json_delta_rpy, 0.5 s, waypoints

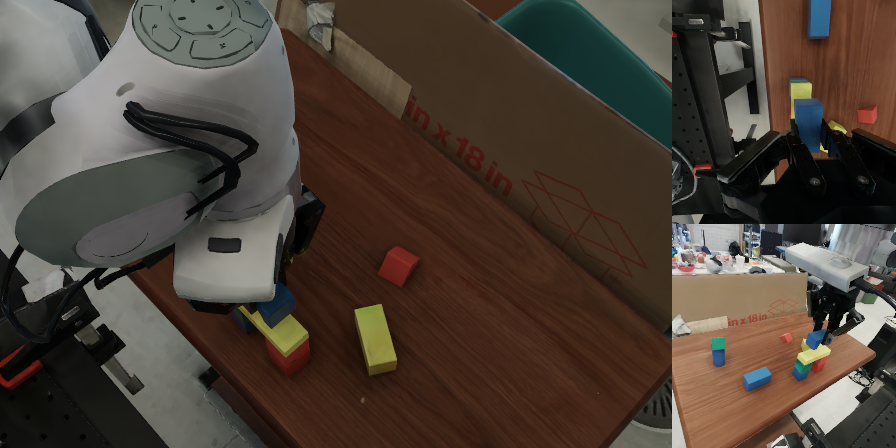R 476 25 123, 1 0 -100, 100 2 1, 29. Camera 328 -243 792, 31 36 -88, 75 -66 0

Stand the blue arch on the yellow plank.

{"arm": {"position": {"x": -1.3, "y": -1.0, "z": -25.2}, "rotation": {"roll": 0.0, "pitch": 0.5, "yaw": 0.1}, "grip": 0.00}}
